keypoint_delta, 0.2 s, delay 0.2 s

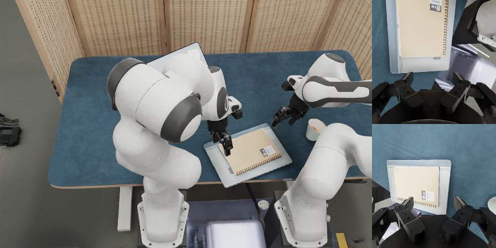R 381 1125 818, -34 93 -15, 84 37 39, 85. L 137 1129 714, 18 94 -29, 40 -34 -85, 85. Camera 1251, 0 81 59, 100 0 0

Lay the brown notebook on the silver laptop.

done
